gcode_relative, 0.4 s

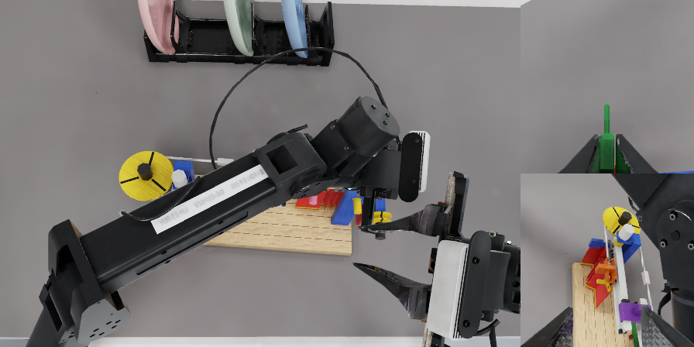R 130 -124 386, 34 78 -52, 91 -15 38, 36. L 286 -224 240, 24 -74 -62, -90 7 -44, 7. Camera -5 9 853, 42 -4 -91, 0 -100 4

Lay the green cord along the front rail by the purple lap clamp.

T1 G91 G1 X0.0 Y0.0 Z0.0 A0.0 B0.0 C0.0 S36.2
T2 G91 G1 X-15.5 Y6.5 Z-8.8 A1.0 B10.5 C0.7 S0.0
